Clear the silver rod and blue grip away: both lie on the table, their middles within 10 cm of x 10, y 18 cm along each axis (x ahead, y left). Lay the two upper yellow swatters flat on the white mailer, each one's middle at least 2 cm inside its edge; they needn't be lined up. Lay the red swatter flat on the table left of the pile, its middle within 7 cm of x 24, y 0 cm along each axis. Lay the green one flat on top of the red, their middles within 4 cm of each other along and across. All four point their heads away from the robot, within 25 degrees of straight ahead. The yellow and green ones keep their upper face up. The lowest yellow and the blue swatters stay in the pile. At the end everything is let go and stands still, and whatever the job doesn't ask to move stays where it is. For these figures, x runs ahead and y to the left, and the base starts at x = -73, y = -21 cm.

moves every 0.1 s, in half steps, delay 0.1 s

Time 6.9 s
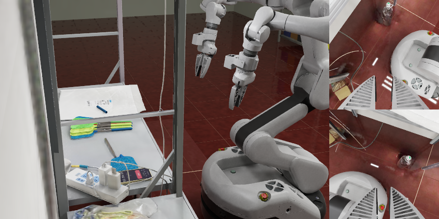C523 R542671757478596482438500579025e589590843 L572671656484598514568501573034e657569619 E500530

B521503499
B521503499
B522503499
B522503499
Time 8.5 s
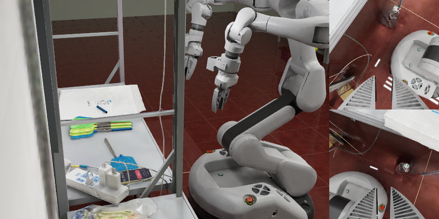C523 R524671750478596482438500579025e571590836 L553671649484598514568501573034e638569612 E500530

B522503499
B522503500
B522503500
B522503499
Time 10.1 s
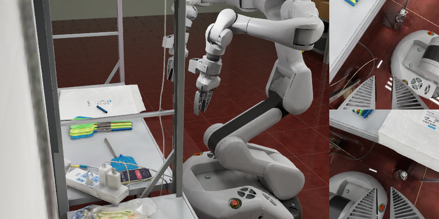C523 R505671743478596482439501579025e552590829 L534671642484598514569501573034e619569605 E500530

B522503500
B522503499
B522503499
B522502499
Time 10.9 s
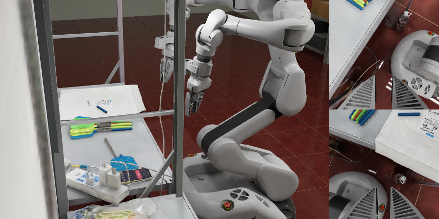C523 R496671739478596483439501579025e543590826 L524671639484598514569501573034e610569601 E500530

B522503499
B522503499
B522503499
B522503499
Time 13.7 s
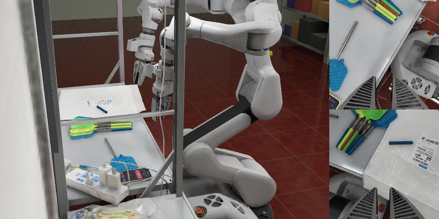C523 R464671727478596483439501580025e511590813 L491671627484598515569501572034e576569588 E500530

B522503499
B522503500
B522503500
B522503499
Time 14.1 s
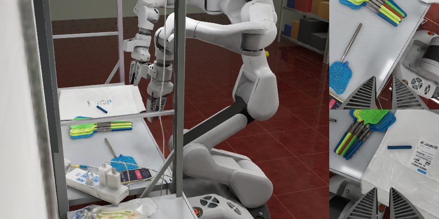C523 R459671726478596483440501580025e507590812 L486671625484598515569501572034e571569587 E500530

B522503499
B522503499
B522503499
B522503500
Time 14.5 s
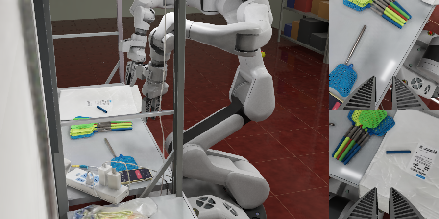C523 R454671724478596483440501580025e502590810 L481671623484598515569501572034e567569585 E500530

B522503499
B522503499
B522503499
B522502499
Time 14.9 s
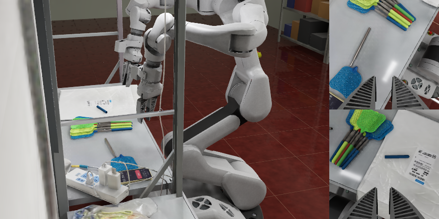C523 R450671723478596483440501580025e498590808 L477671622484598515569501572034e562569583 E500530

B522502500
B522502500
B522503499
B522503499
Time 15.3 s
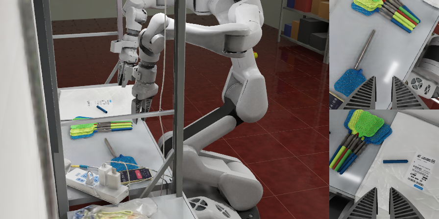C523 R445671721478596483440501580025e493590807 L472671620484598515570501572034e557569581 E500530

B521503499
B521503499
B521503500
B522503500
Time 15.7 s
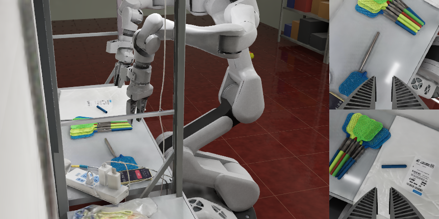C523 R441671719478596483440501580025e489590805 L468671619484598515570501572034e553569580 E500530

B522503499
B522503499
B522503499
B522503499
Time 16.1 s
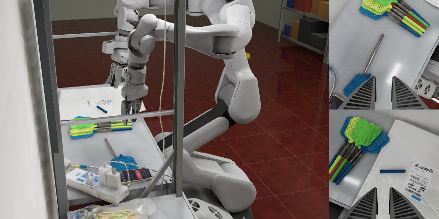C523 R436671717478596483440501580025e484590803 L462671617484598515570501572034e547569578 E500530

B517502500
B512502500
B507502500
hold
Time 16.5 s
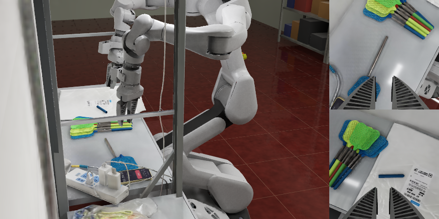C523 R432671716478596483440501580025e480590802 L459671615484598515570501572034e544569576 E500530

hold
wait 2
L496504501501504498500
L493510504499506498500
L477514508494512498500
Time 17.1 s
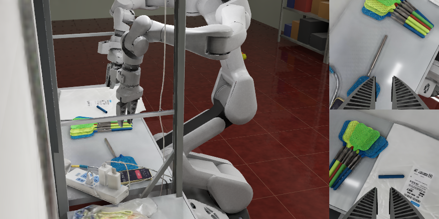C523 R431671716478596483440501580025e480590802 L459672615485598515571500571034e543569576 E500530

L471524513493518496500
L454534522490528493500
L442546529486538492500e397478560
L434548535486542492500e391480574
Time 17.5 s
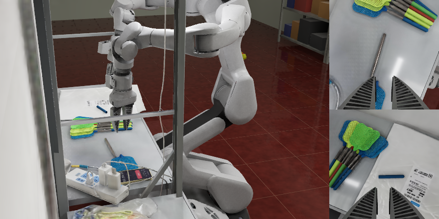C523 R431671716478596483440501580025e480590802 L454681617493599510581500559034e530568583 E500530

L424540532483540493500
L449546527489528495500
L471548521495518496500
L492544506497508497500
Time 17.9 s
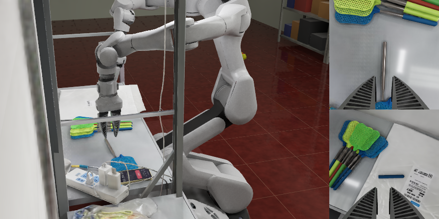C523 R431671716478596483440501580025e480590802 L443691623499600501592500539034e512568595 E500530

L499534504
L500518500
L499508498
L497502497
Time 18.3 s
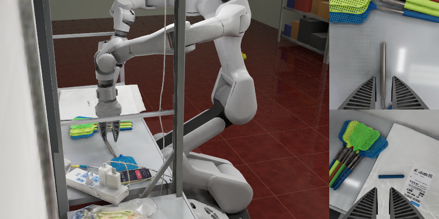C523 R431671716478596483440501580025e480590802 L442696624501600501593499537034e510571598 E500530

L497500497
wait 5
L500504500
L500508500
L500512500
L500512500
L502508501
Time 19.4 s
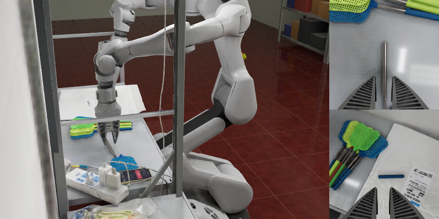C523 R431671716478596483440501580025e480590802 L442698623500600500593500537034e509572598 E500530

L502508501
L500510500
L500512500
L501510502
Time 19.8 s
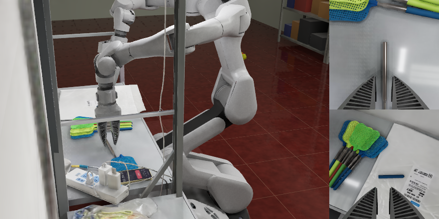C523 R431671716478596483440501580025e480590802 L442699623500600500593500537034e509573598 E500530

L501510502
L500510500
L500512500
L499512502
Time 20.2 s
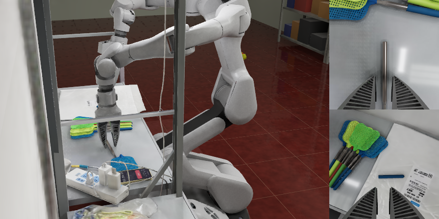C523 R431671716478596483440501580025e480590802 L442701623500600500593500537034e509574599 E500530

L501510502e497496503
L499508502e497494503
L499502504
L500500500
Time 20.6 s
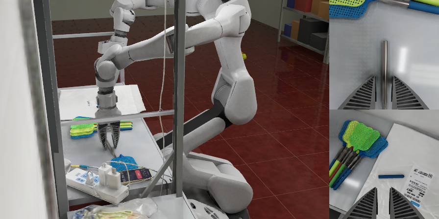C523 R431671716478596483440501580025e480590802 L442703623500600500593500536034e508574600 E500530

hold
hold
L502496501
L504496501
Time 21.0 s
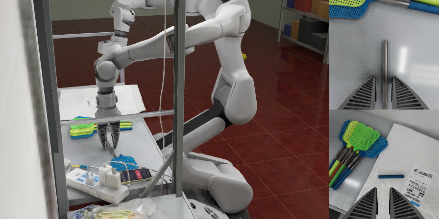C523 R431671716478596483440501580025e480590802 L442703623500600500593500536034e508574600 E500530

L503496503
L505498504
L505498504
L505500504
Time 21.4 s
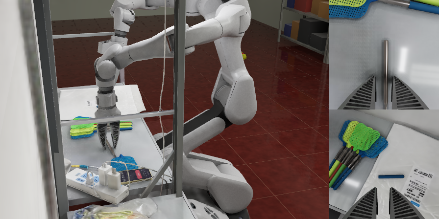C523 R431671716478596483440501580025e480590802 L442703622500600500593500536034e508574599 E500530

L503500503
hold
hold
hold
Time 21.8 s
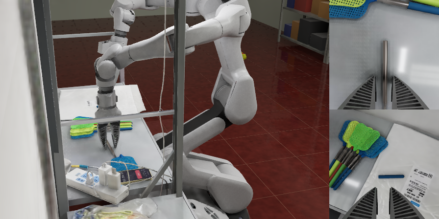C523 R431671716478596483440501580025e480590802 L442703623500600500593500536034e508574599 E500530

L502500501500500500466
L500500500500500500466
L500500500500500500485
L500500500500500500494
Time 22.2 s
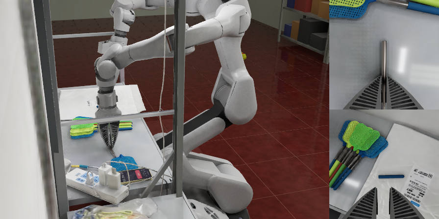C523 R431671716478596483440501580025e480590802 L442703623500600500593500536007e509573599 E500530

L500500500500500500494
L500500500500500500494
L500490500
L500482500
L502464501
L502450501
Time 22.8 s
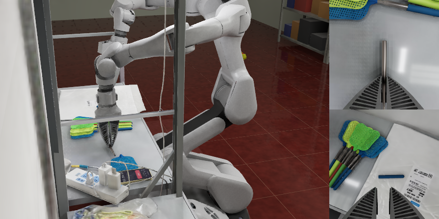C523 R431671716478596483440501580025e480590802 L442700623500600500593500536007e509572599 E500530

L498466499
L499488498
hold
hold
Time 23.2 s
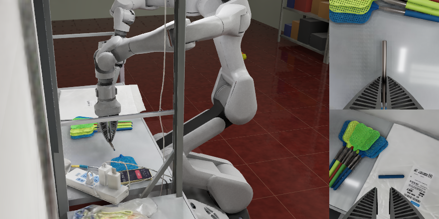C523 R431671716478596483440501580025e480590802 L442695623500600500593500536007e510569598 E500530

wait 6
L509500496
L519500493
L543500479
L565498469499502502494
L594498454
